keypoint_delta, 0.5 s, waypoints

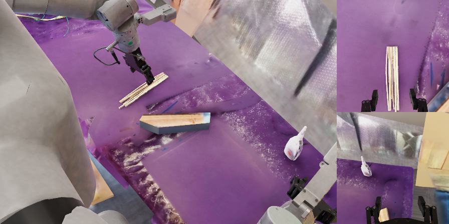R 288 729 361, 57 59 58, 70 2 -71, 70. L -76 866 805, 16 98 14, 69 -1 -73, 61. Camera 940, 0 79 61, 100 0 0

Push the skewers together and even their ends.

L490486495506500495494500509
